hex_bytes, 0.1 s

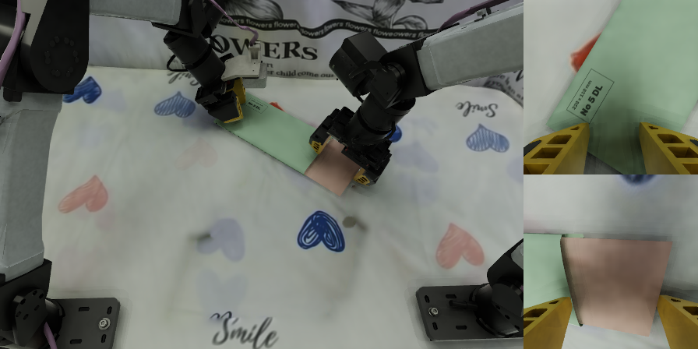R 146 499 365, -19 98 12, 79 22 -57, 75. L -41 498 499, 50 87 -4, -9 1 -100, 42. Camera 520, 1 83 56, 100 -1 0

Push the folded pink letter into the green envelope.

8017CD80C8008008003398008008008008008008CF
